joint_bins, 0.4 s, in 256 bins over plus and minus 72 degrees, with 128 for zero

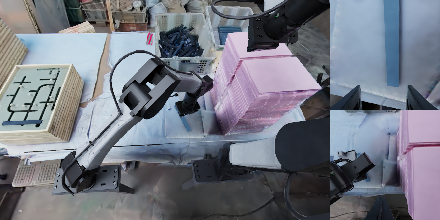R joints -13 78 97 -84 -6 -12, 275 -276 499, 44 0 -90, 0 -100 0, 0. L joints -54 151 111 -51 -2 -70, 290 -151 97, 3 3 -100, 28 -96 -2, 47. Camera -74 0 768, 50 -7 -86, -7 -100 4

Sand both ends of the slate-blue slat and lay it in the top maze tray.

128 128 128 128 128 128 0 127 134 135 127 128 126 121
